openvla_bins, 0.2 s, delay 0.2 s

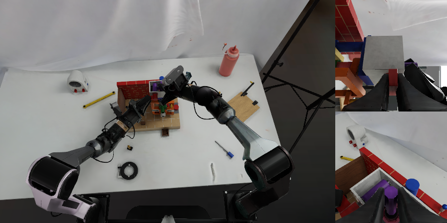R -18 -106 795, -66 -29 70, 65 -69 32, 15. L -80 -47 804, 62 -71 33, 1 -42 -91, 8. Camera 940, -1 -42 -91

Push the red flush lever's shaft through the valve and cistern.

128 128 128 128 128 128 69 127 128 129 130 128 124 0
